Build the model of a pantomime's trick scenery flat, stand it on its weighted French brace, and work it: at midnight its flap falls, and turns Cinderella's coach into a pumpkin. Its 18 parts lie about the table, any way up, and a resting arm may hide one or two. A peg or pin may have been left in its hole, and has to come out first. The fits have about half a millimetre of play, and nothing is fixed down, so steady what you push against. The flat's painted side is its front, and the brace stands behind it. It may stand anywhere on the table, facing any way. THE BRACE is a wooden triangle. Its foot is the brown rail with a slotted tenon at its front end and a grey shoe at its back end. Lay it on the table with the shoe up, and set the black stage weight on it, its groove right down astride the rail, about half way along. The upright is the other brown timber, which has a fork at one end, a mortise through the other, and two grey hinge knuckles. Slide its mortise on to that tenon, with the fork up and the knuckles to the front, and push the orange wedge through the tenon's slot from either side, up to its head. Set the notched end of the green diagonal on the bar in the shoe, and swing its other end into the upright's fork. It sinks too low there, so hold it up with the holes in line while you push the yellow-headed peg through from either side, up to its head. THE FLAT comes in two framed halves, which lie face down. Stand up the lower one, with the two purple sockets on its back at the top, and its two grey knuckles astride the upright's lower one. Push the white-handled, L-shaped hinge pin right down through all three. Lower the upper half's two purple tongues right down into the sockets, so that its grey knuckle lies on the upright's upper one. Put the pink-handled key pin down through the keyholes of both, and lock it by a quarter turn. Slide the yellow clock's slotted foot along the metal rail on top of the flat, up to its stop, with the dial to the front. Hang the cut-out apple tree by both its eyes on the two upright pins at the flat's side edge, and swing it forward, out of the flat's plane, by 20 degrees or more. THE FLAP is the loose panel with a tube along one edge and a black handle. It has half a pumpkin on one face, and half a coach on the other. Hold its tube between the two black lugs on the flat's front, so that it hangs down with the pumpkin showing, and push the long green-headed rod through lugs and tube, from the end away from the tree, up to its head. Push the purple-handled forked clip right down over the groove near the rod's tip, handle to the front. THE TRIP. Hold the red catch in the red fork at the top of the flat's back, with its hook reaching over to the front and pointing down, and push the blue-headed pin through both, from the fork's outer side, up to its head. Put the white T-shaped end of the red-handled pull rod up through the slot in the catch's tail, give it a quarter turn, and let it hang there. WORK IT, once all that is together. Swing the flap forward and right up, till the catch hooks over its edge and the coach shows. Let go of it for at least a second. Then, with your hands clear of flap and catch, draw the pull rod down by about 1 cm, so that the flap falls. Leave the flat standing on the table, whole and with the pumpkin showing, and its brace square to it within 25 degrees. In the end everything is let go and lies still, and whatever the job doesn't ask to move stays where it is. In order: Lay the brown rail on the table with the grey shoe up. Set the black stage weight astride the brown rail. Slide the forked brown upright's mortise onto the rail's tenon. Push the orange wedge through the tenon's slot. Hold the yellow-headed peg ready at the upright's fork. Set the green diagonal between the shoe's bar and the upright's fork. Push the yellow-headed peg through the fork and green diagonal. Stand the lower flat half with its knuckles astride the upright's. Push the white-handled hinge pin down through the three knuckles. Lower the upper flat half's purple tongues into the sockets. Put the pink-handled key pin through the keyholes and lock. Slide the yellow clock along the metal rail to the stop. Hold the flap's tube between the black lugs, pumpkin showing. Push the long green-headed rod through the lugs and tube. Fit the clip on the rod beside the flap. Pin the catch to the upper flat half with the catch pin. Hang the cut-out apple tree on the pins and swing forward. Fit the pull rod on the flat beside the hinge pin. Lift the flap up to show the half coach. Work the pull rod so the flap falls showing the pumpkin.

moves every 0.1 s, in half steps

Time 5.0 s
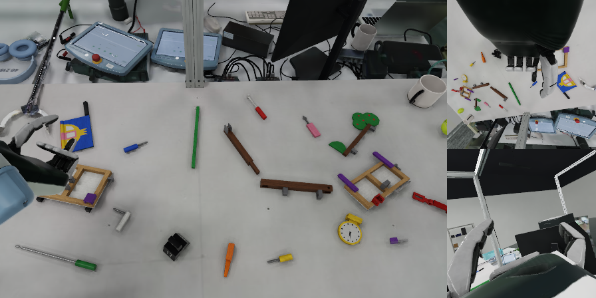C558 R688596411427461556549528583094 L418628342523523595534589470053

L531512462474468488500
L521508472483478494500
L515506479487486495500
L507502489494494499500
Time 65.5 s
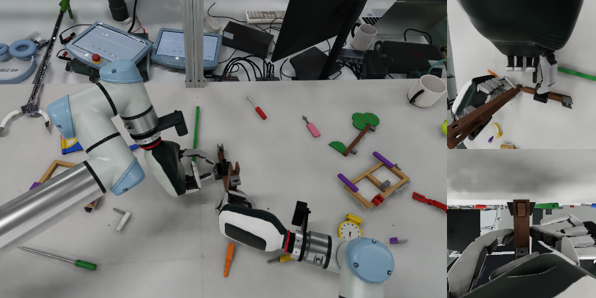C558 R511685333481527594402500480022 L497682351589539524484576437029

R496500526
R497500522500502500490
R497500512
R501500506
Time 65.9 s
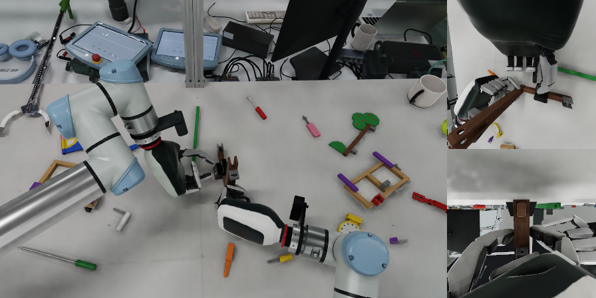C558 R511685336481527594402500481022 L497682351589539524484576437029

hold
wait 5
R500500500500500500514
R500500500500500500507
hold
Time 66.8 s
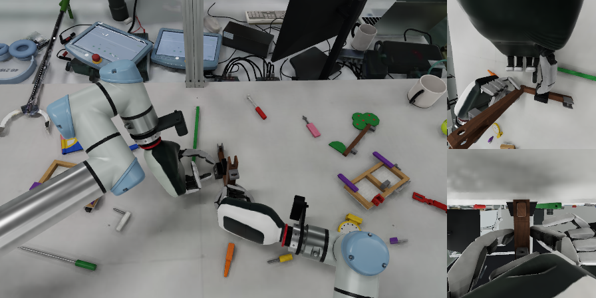C558 R511685337482527594402500481023 L497682351589539524484576437029

hold
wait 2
R503500497500500500514
R503498495500500500514
R503498495500500500509
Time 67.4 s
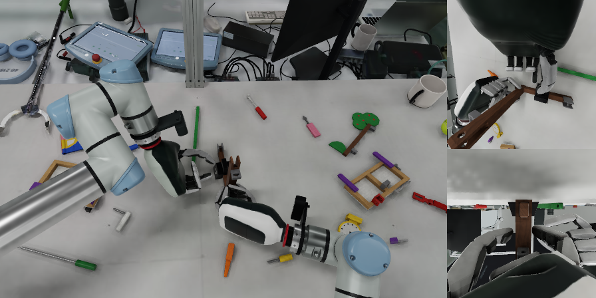C558 R511685337482527595402500481030 L497682351589539524484576437029

R499498494500500500505
R499500496
R497500495
R497500495
R497500495
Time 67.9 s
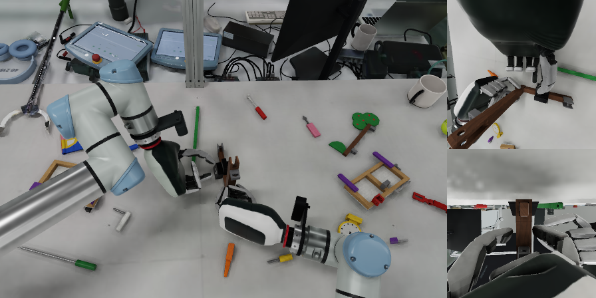C558 R512685336482527595402500482031 L497682351589539524484576437030

hold
hold
hold
R501496488
R503492476
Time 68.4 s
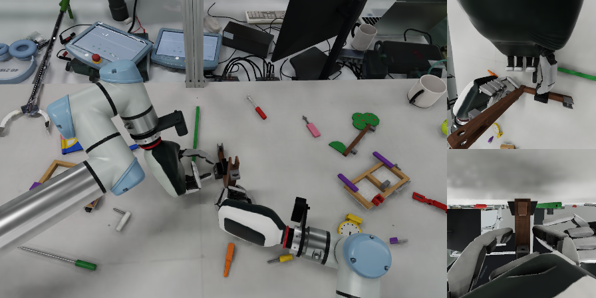C558 R511684335482527595402500481031 L497682351589539524484576437030

R509490461
R510490455
R506494454490500500496
R502500457480500499500
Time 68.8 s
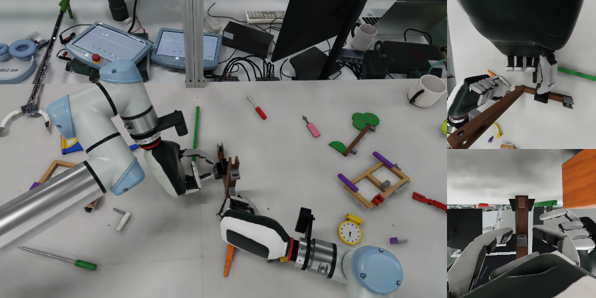C558 R513682327482530594402499481031 L497682351589539524484576437030

R497512467465500500500
R495518470457500500500
R494522472445504500500
R493520468437506498500
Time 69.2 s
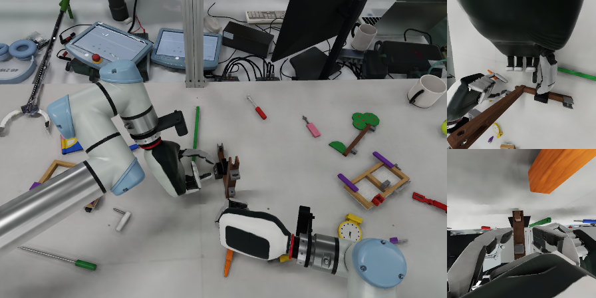C558 R512686321483556581402494484031 L497682351589539524484576437030

R495518460431508497500
R497514458431510497500
R500504455431514497500
R502500455433516497500
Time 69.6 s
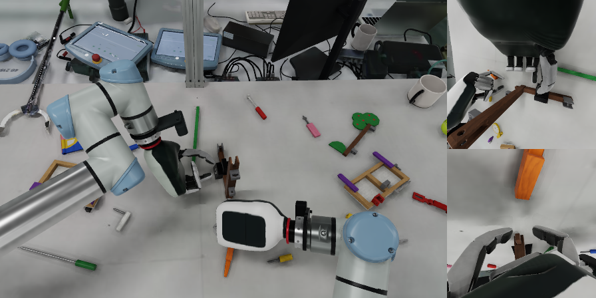C558 R512689314489583554401492492031 L497682351589539524484576437030

R502488453433518495500
R502484453431520495500
R502476457436520494500
R501472459442520495500
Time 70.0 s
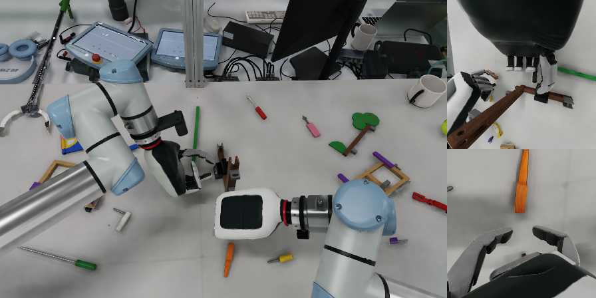C558 R512685304497599511401496509031 L497682351589539524484576437030

R501470467454516496500
R501472476462516495500
R501480486474510496500
R498486489482508498500
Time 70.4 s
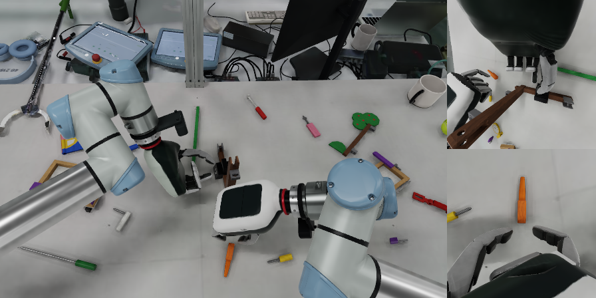C558 R512681299499599490402501518031 L497682351589539524484576437030

R499494496492504498500
hold
hold
hold
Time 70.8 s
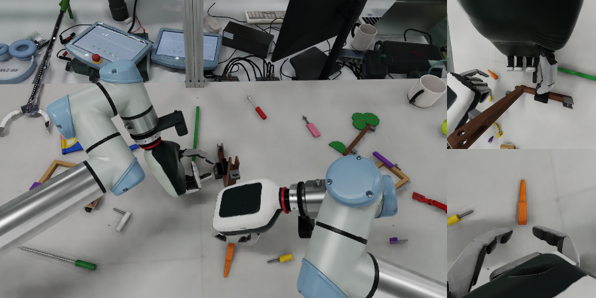C558 R512680299500599486402503520031 L497682351589539524484576437030

hold
R500512500500500502500
R500524500
R503538497499500504500
R503540495
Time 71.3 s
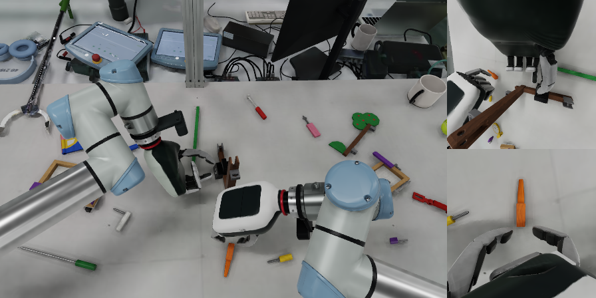C558 R512684299498599486402501520031 L497682351589539524484576437030

R503542495
R503540497
R503534497
R503528497
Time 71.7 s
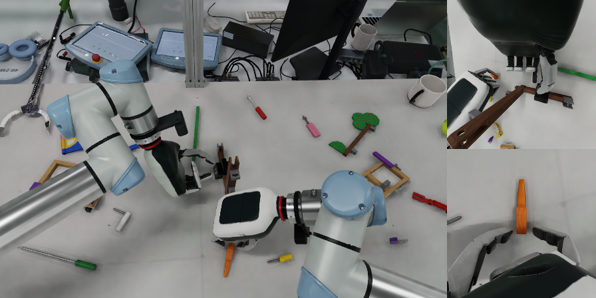C558 R512690298497599486402500520031 L497682351589539524484576437030

R503520497
R502516498
R502510498
R502506500
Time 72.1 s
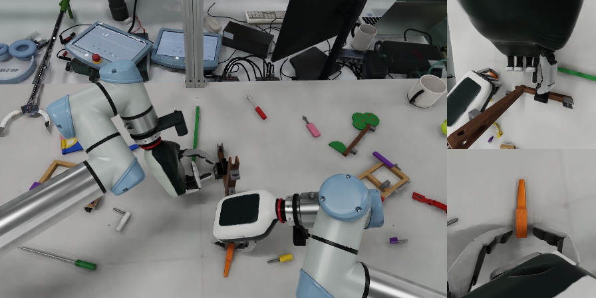C558 R512693298498599486402500520031 L497682351589539524484576437030

hold
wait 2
R500502500502500502493
R500504500502500502493
R498506500500500500486
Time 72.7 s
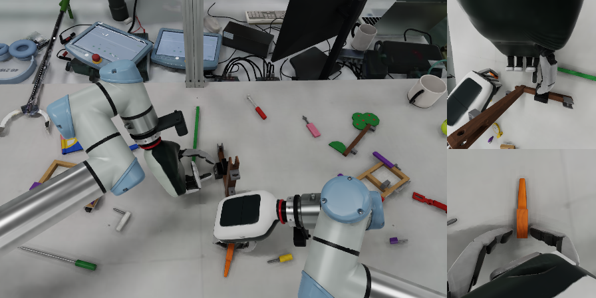C558 R512694298497599486402500520023 L497682351589539524484576437030

R497504497500500500489
R497504497500500500485
R498500498500500500488
R498498500500500500489
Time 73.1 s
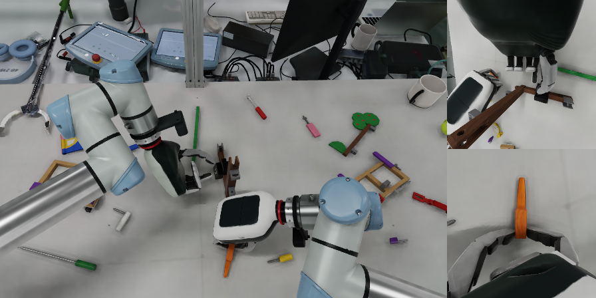C558 R512694298497599486402500520016 L497682351589539524484576437030

R498498500500500500489
R498498500500500500489
hold
hold
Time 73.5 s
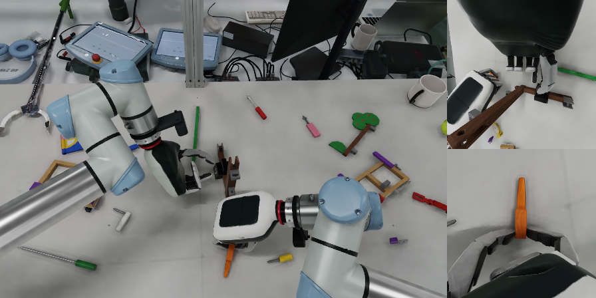C558 R512694298497599486402500520016 L497682351589539524484576437030

hold
hold
R498482500
R500464500
R502438500
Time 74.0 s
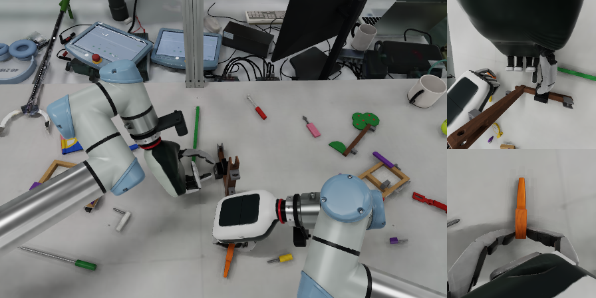C558 R512691297497599486402500520016 L497682351589539524484576437030

R505426503
R526418502498508500490 L501500486494496501500
R545418502496514499490 L503498470487492501500
R554436506490532498490 L509494434469484499500
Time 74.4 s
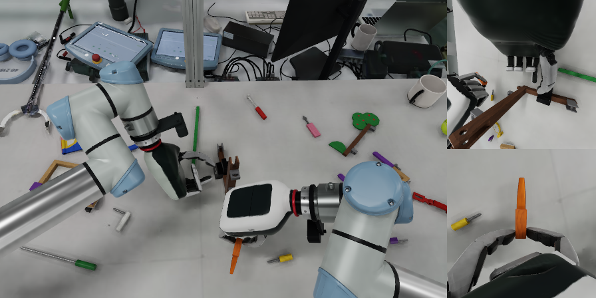C558 R516676297497599485403501526016 L497682347588541524486572432030

R549456511484544496490 L512492410459478499500
R537486525482560496490 L518488385445470498500
R529504533482564496490 L522484378440466501500
R529522552488572499490 L527482373434460501500
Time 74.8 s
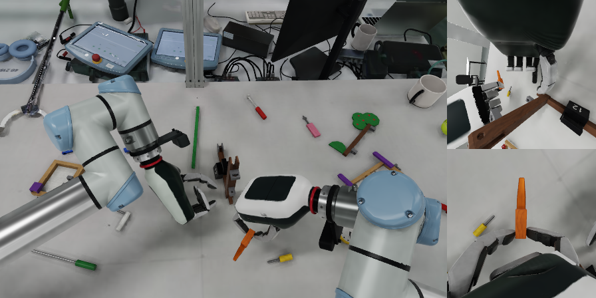C558 R522672301493597477416506554016 L500680330584547526499549413030

R532530565490574500490 L530480376432458503500
R540532577498574502490 L531480380427456506500
R544532584502572500490 L534480389427456506500
R546534588507566504490 L537480402426456508500
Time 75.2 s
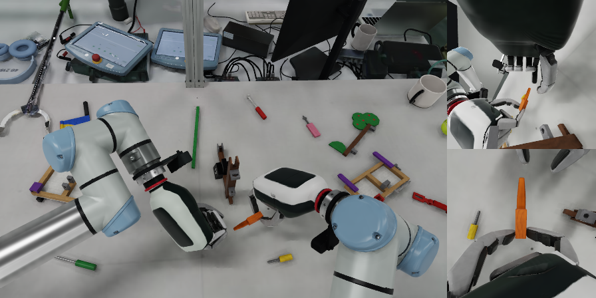C558 R530678316480596482454507588016 L506676306574563522527501404030

R542538594511560505490 L539480410428456508500
R526550586512542503490 L538482423427456512500
R509560576510530502490 L539482429429456513500
R499560557506516501490 L538484443427456512500
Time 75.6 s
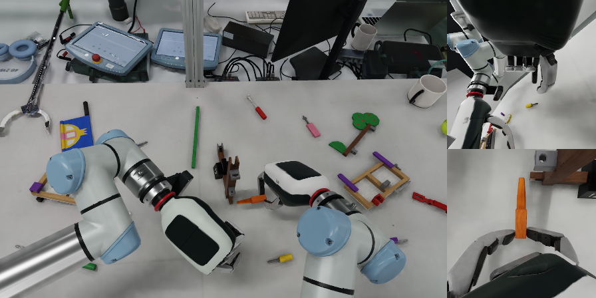C558 R534687331475597494478500598016 L513673291564576509554464424030

R498552545504510501490 L538484451429454513500
R498532526 L536488467429454513500
R499520520 L534490475429452513500
R502506511 L529498488430452511500
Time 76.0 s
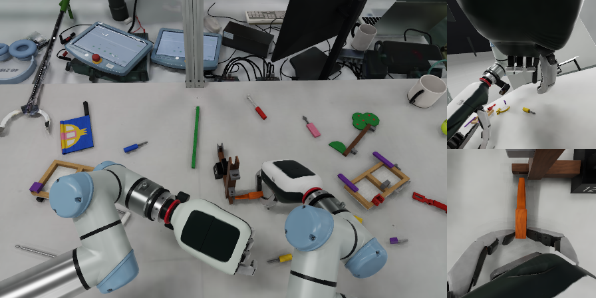C558 R533693336475597496481499598016 L520671285558581491575443466030

R501504506 L528502496432450511500
L523510509434450512500
L517514516434448512500
R504502501 L508524528436444510500
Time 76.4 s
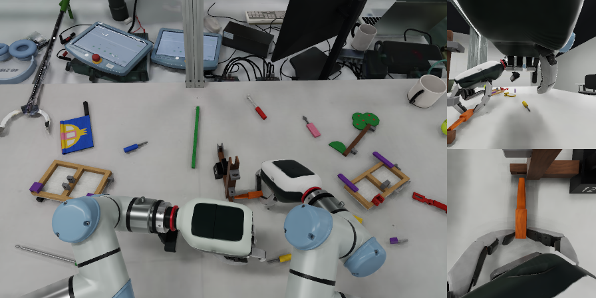C558 R533693336475597496481499598016 L523673286557579477582444510030

R504502501 L502532535437442508500
L492538543445446508500
L486538544452450505500
L481534539466458507500
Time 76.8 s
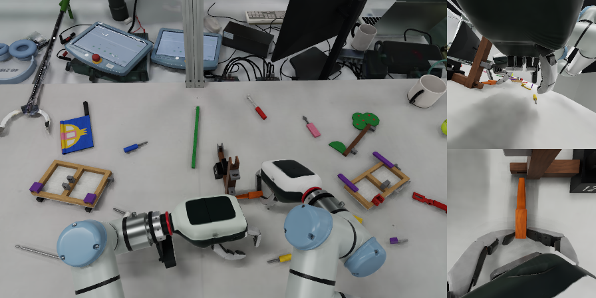C558 R533693336475597496481499598015 L522680294563572470571463559030

L482530533472464504500
L484520523483476502500
L490514518487482501500
L494506509494492501500
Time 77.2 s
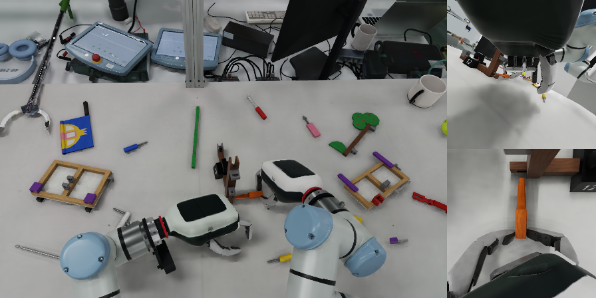C558 R534694336475597496481499598015 L519685298566570472562472574030

L499500504
L502496500
L502498502
L502496502
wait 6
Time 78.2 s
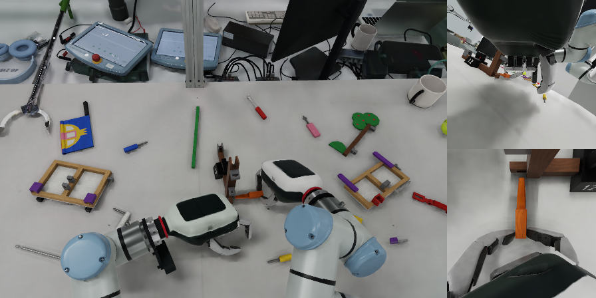C558 R534694336475597496481499598015 L519684299566569472561472574030

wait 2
R494500499500496498490 L496492499502508500500
R488500497499494496490 L491484496504516499500
R486500497499494496490 L485474484508534500500
R486498497 L481470475510544500500
